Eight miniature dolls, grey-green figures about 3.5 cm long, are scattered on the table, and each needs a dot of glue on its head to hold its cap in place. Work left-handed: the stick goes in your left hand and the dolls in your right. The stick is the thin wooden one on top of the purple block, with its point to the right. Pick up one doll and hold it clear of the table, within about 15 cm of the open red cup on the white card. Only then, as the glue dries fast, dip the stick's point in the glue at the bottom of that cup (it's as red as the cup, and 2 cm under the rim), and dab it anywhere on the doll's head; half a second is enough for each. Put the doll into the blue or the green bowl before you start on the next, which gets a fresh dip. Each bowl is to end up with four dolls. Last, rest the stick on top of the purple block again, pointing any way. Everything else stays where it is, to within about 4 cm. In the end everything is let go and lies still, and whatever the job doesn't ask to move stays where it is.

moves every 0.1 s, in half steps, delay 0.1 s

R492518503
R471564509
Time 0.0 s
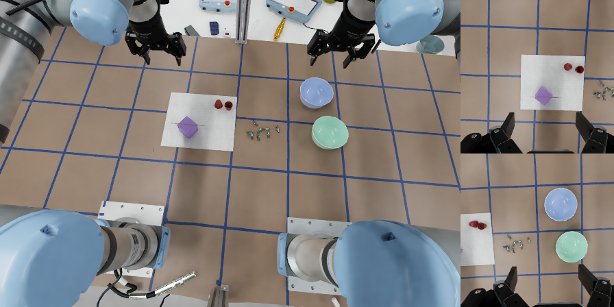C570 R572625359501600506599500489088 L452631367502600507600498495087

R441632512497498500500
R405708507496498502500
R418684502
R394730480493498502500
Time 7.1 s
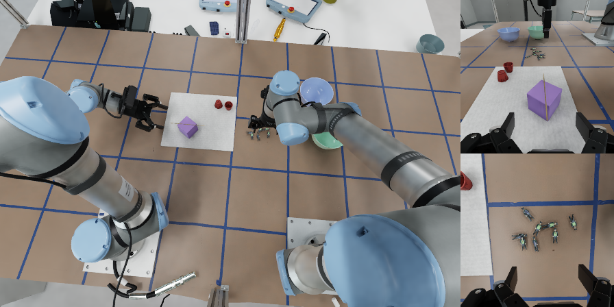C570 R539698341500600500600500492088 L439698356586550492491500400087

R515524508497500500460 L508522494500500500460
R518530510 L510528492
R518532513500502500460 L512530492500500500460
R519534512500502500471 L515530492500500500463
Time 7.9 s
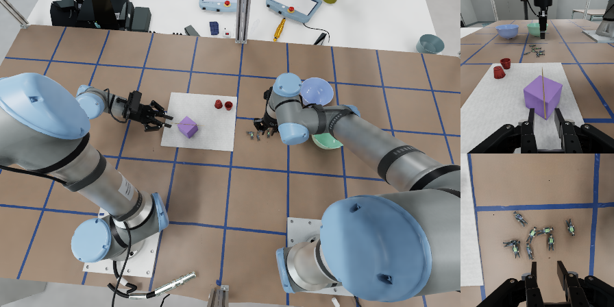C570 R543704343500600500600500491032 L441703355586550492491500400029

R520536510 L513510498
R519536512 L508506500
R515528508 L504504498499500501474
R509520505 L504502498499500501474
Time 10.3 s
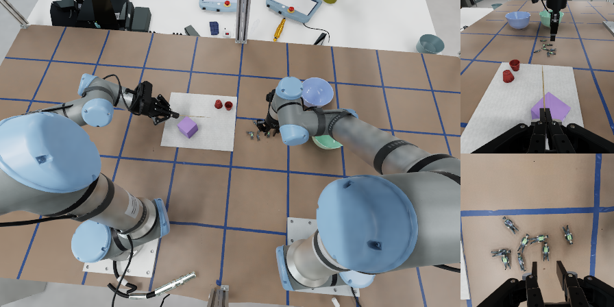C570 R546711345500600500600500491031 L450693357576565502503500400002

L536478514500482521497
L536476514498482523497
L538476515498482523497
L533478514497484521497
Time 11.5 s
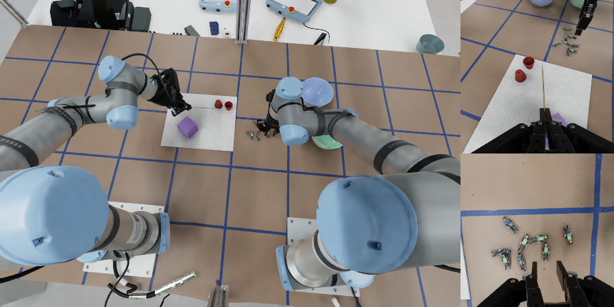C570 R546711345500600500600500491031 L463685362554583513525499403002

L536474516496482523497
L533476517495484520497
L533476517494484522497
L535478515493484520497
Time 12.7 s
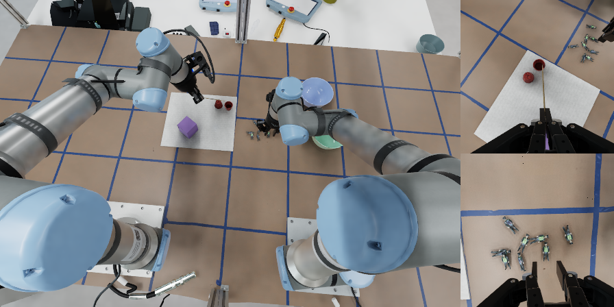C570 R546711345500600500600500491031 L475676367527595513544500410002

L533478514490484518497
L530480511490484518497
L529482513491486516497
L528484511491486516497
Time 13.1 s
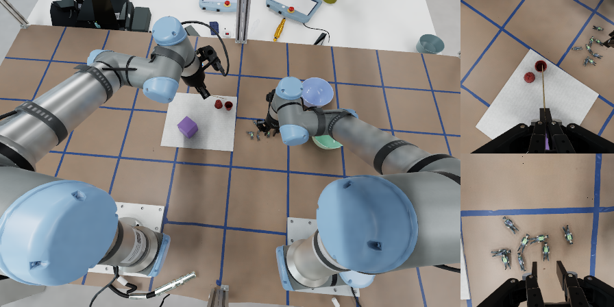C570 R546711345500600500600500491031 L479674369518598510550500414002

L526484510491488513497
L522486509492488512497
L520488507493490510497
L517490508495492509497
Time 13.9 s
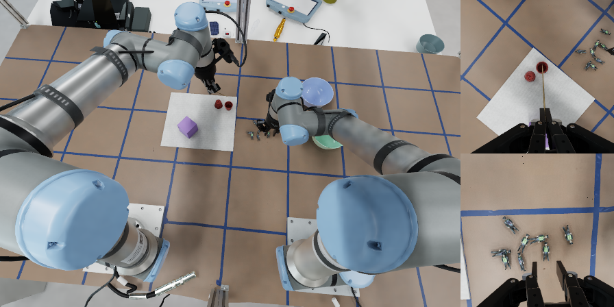C570 R546711345500600500600500491031 L484670370508600506558500418002

L512494505493494507498
L510494504495494506497
L510496504495494506497
L509496505496494504497
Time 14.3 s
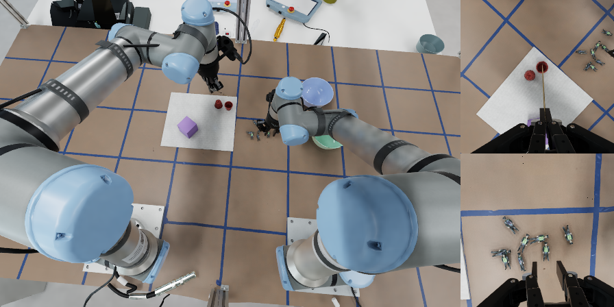C570 R546711345500600500600500491031 L486669371505600503560500420002

L507496504496496504497
L507496504496496504497
L507496504496496504497
L507498504496496504497
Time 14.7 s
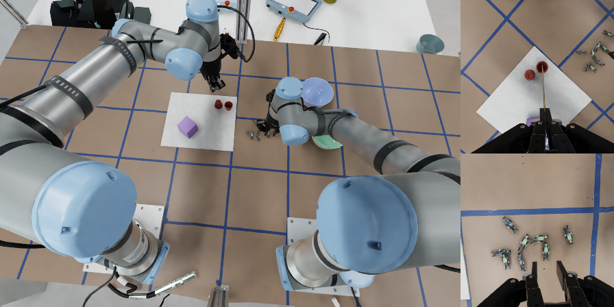C570 R546711345500600500600500491031 L487669371503600502562500421002

L507498504496496504497
L506498503497496503497
L506498503497496503497
L506498503497496503497
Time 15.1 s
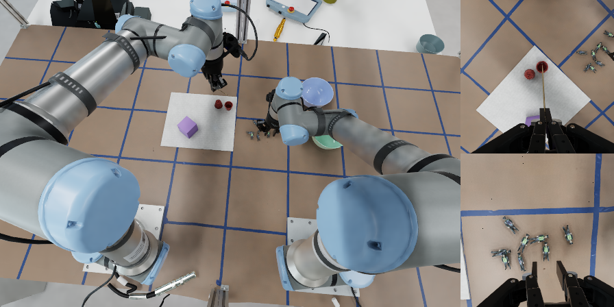C570 R546711345500600500600500491031 L488668372501600500563500422002

L506498503496496504497
L506498503497496503498
L504498504
hold
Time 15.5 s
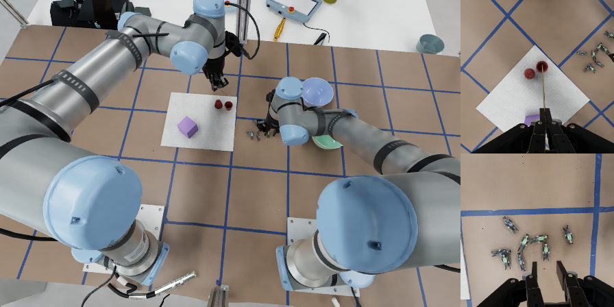C570 R546711345500600500600500491031 L488668372499600499564500423002

hold
hold
hold
hold
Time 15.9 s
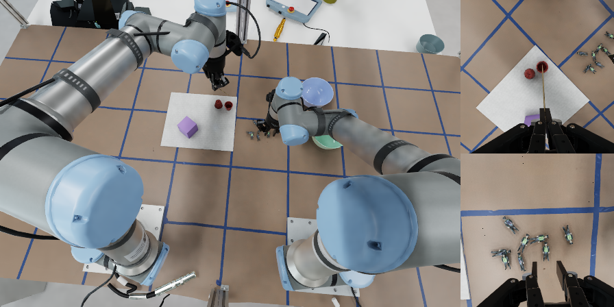C570 R546711345500600500600500491031 L489668372499600499565500424002

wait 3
R500500500500502500491
R500502503500502500491
R502502504500502500491
R500504506
R502504507
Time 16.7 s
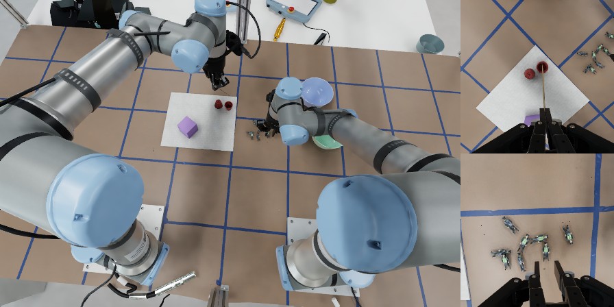C570 R546711345500600500600500490022 L489668372499600499565500424002

R500504508
R502504510
R502504510
R502502507
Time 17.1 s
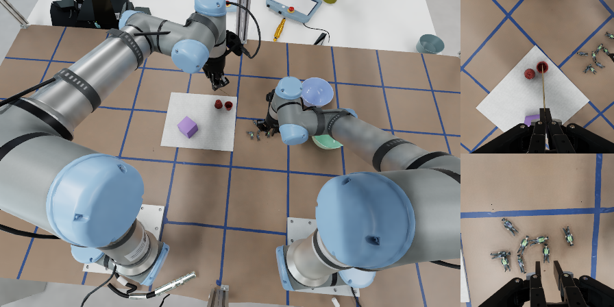C570 R546712346500600499600500490022 L489668372499600499565500424002

R502502507
R502504507
R502504507
R502504507
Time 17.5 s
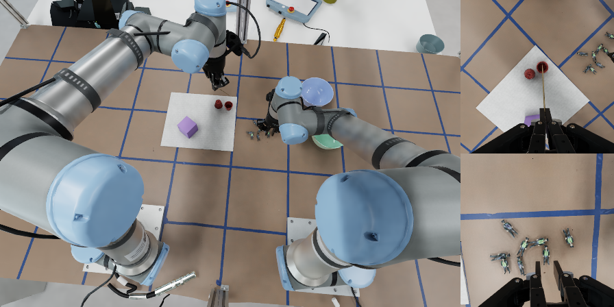C570 R546712346500600499599500490022 L489668372499600499565500424002

R502504507500502500500
R502506507
R500506508
R500506508
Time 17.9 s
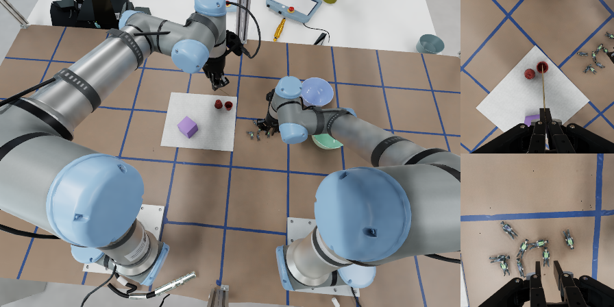C570 R546713347500600499599500489022 L489668372499600499565500424002

R502504507
R502504507
R502504504
R502506504
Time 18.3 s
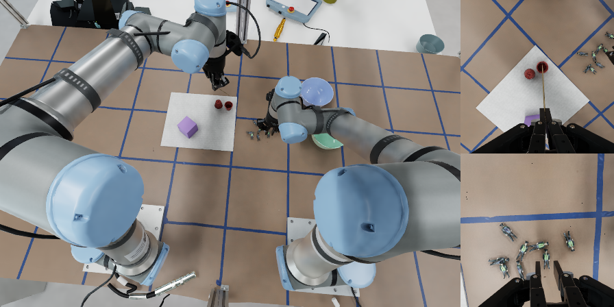C570 R546713347500600499599500489022 L489668372499600499565500424002

R502506504
R502508504
R500508503
R500508503
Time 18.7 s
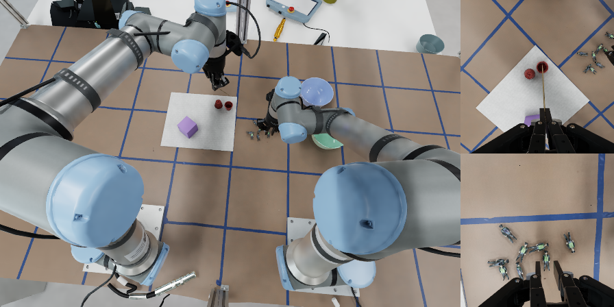C570 R546714348500600499599500489022 L489668372499600499565500424002

R500508503
R500506503
R501508501
R501508501
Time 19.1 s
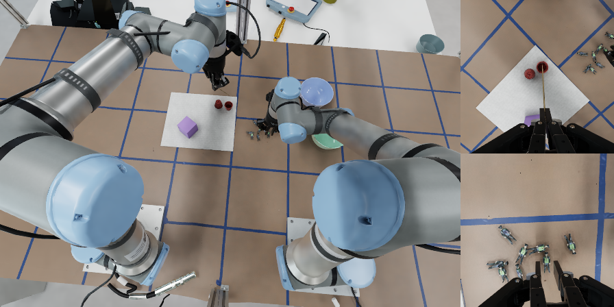C570 R546715348500600499599500489022 L489668372499600499565500424002

R500506500
R500506500
R500506500
R500506500
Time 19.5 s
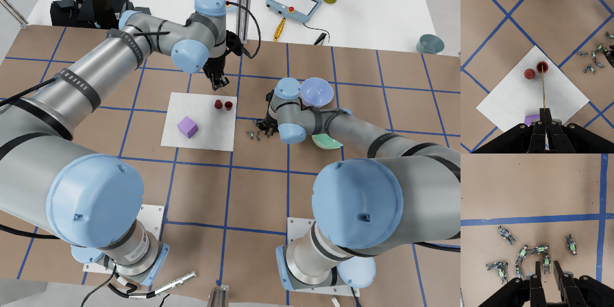C570 R546716348500600499599500489022 L489668372499600499565500424002

R500506500
R500506500
R500506500
R500506500
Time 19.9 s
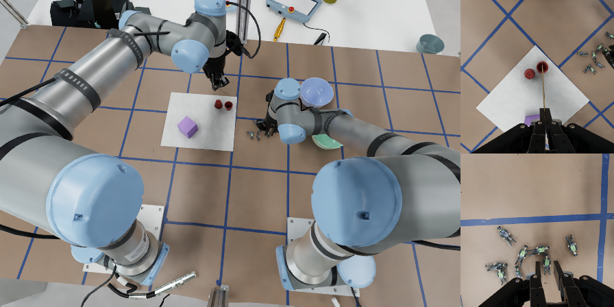C570 R546716348500600499599500489022 L489668372499600499565500424002

R500506500
R500504500
R500504500
R500504500
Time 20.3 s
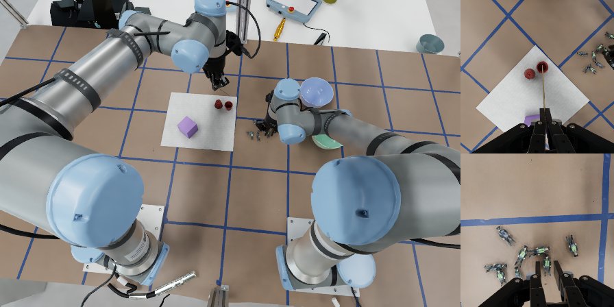C570 R546717348500600499599500489022 L489668372499600499565500424002

R500506500
R500506500
R500506500
R500504500
R500504500
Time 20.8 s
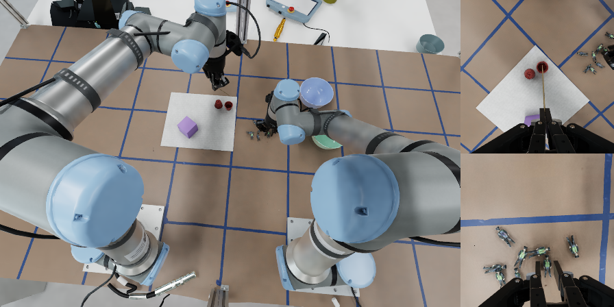C570 R546718348500600499599500489022 L489668372499600499565500424002

hold
R500504500
R500504500
R500504500
R500504500
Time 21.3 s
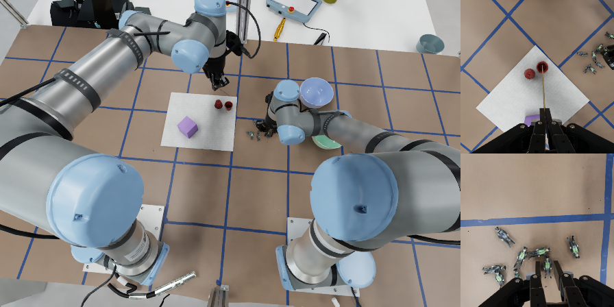C570 R546718348500600500599500489022 L489668372499600499565500424002

R500504500
R500504500
R500504500
R500500500
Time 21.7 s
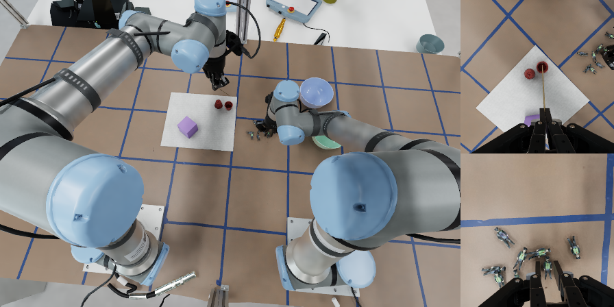C570 R546719348500600500599500489022 L489668372499600499565500424002

hold
R500498500
R500496497
R500494497
R500492497
R500492497
R500492500
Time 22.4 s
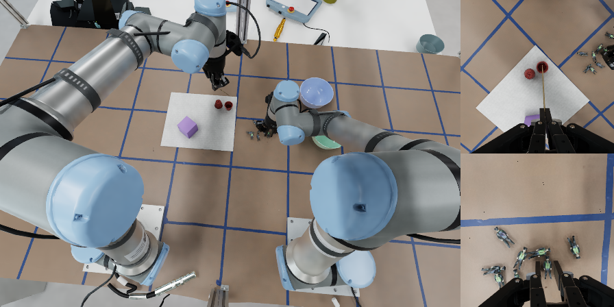C570 R546719348500600499599500489022 L489668372499600499565500424002

R500494500
R499494501
R500496503
R500496503
hold
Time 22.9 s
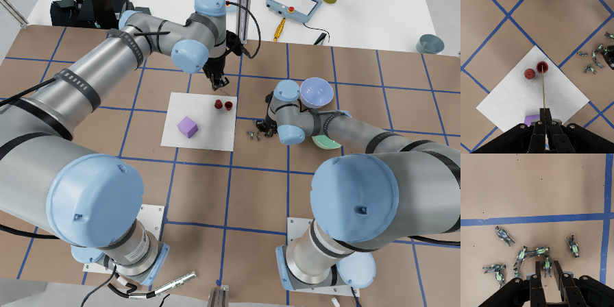C570 R546718348500600499599500489022 L489668372499600499565500424002

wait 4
R500506497 L500512500
R500508497 L500522500
R500508497 L500526500
R500508497 L499530499
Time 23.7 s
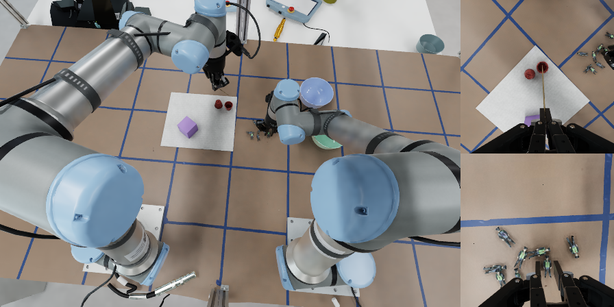C570 R546718348500600500599500489022 L489669372499600499565500424002

R500508497 L499526499
R500506497 L500522500
R500504497500500500479 L500518500
R501502499500500500479 L500516500
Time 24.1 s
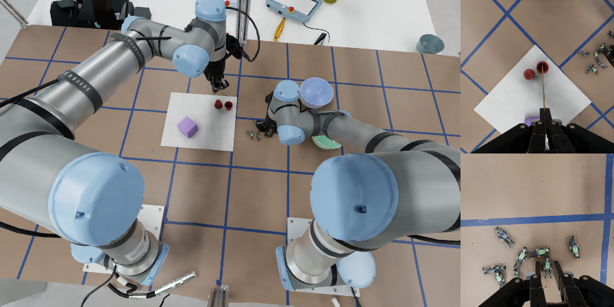C570 R546719348500600500599500489022 L489671372499600499565500424002

R500502500500500500479 L500514500
L500514500
R500488500500498500488 L500514500
R500476500503498500488 L500512500
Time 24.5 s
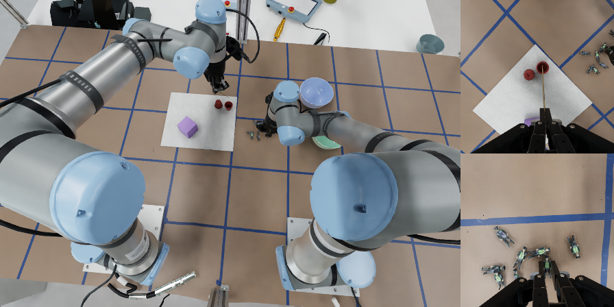C570 R546719348500600500599500489013 L489673372499600499565500424002

R500464500503496500488 L500512500
R499460501506496500490 L499510499
R490460505511484499490 L499510499
R484464509520474499490 L499510499
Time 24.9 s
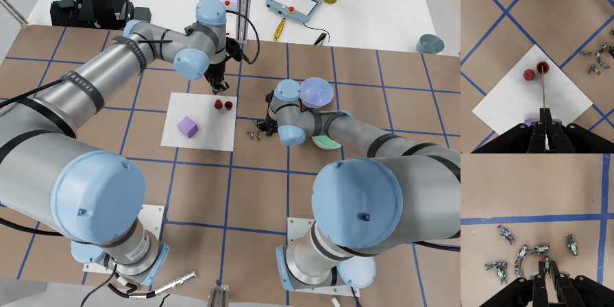C570 R546716348500600501600500490013 L489674372499600499565500424002

R475472513527464500490 L500512500
R468480517534458501490 L500512500
R463486518536454502490 L500514500
R460490518537452504490 L500514500
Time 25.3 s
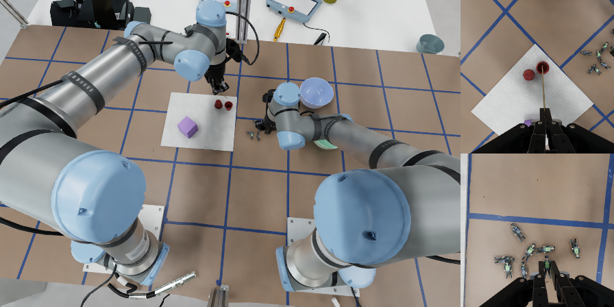C570 R544713349499599510600501504013 L489675372499600499565500424002

R459492519539452505490 L500514500
R459492519537452506490 L500514500
R457494518537452509490 L500514500
R458496516536452511490 L500514500
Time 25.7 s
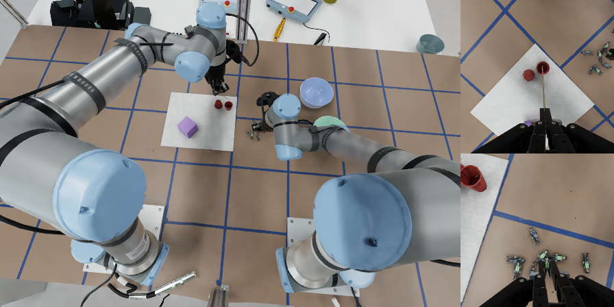C570 R539712352493597525597501524013 L489676372499600499565500424002

R458496516536452514490 L500514500
R460496518535452515490 L500514500
R458496516533452517490 L499512499
R458494516533452517490 L499510499
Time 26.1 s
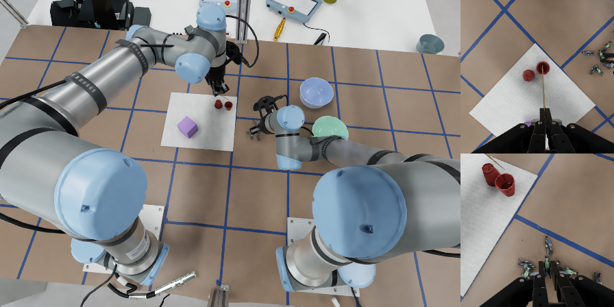C570 R534712354482591537590501543013 L489677372499600499565500424002

R458492516534452519490 L499506499
R458490516532452521490 L500504500
R458484516529454521490
R458478516527458521490
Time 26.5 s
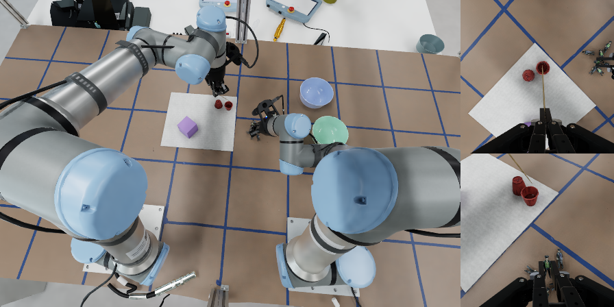C570 R528711355467584543580501560013 L489678372499600499565500424002

R463478515521464519490
R463474515518470516490
R464474513513476512490
R464472516512480511490
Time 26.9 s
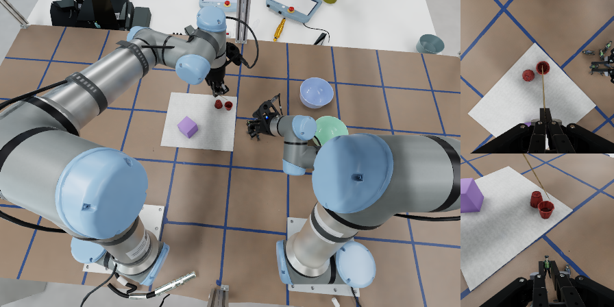C570 R523709357452576544568500573013 L489678372499600499565500424002

R463470518509484511490
R463470518508484510490
R460470518508486510490
R463474515506486508490
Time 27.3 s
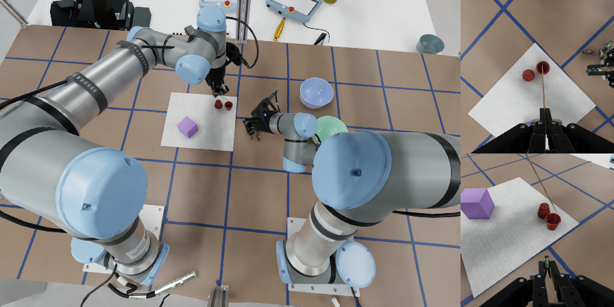C570 R519706359446572544563500577013 L489678372499600499565500424002

R463474515506486508490
R463474515506488508490
R464474513506488508490
R465476515506488508490
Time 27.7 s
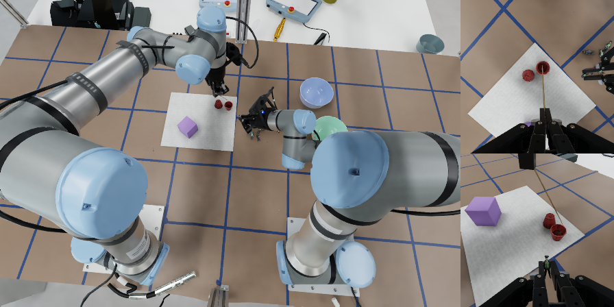C570 R515703360442569542559500581013 L489678372499600499565500424002

R467478513505488507490
R470478513505490507490
R471480511503490505490
R475482510503492505490
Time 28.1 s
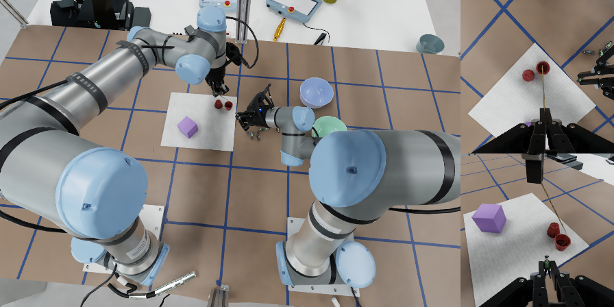C570 R511700362438566541555500583013 L489678372499600499565500424002

R476484508503492505490
R479484508503492505490
R483488507503494503490
R485488508503494503490
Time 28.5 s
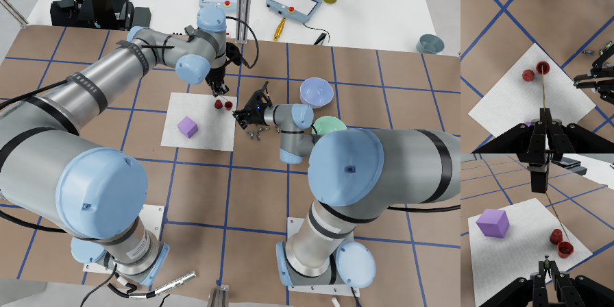C570 R508698363435564540552500585013 L489678372499600499565500424002

R486490506502494504490
R486490506503492505490
R488490505503492505490
R488490505503492505490
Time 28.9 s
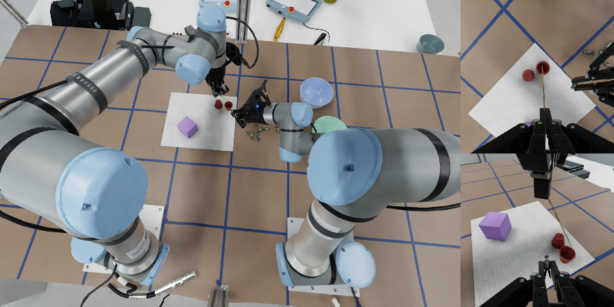C570 R506697363433563539550500587013 L489678372499600499565500424002

R490490505503494505490
R492492506502494504490
R492492506502494504490
R493492505502494504490
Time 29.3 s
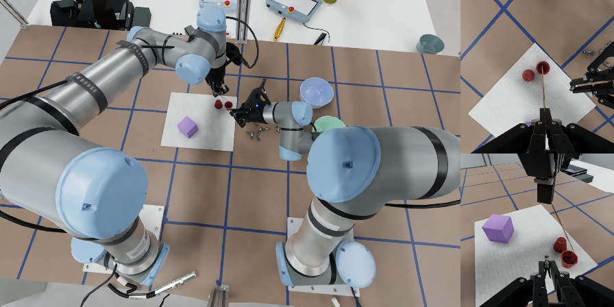C570 R505696364430561537547500588013 L489678372499600499565500424002

R493494505502494504490
R493494505
R493494505
R495494506503496503490
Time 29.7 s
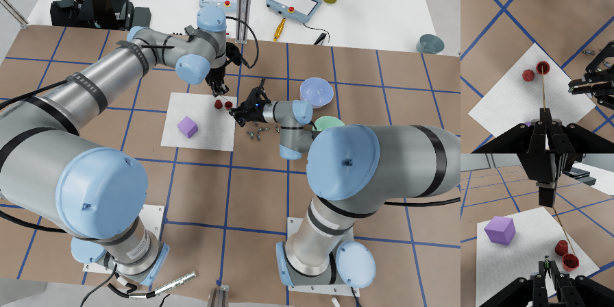C570 R504696364428560536545500589013 L489678372499600499565500424002

R495494506
R493494505503496503490
R493492505502496504490
R493492505502494504490
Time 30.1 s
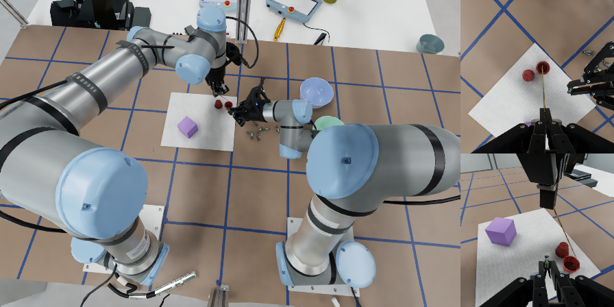C570 R503695364427559535544500590013 L489678372499600499565500424002

R496492504
R497496503
R500496503
hold
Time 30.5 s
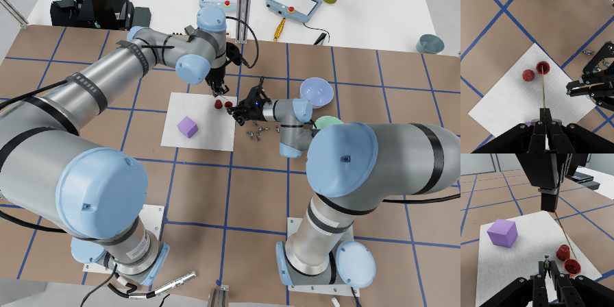C570 R502695365426557534542500591013 L489678372499600499565500424002

hold
hold
hold
hold
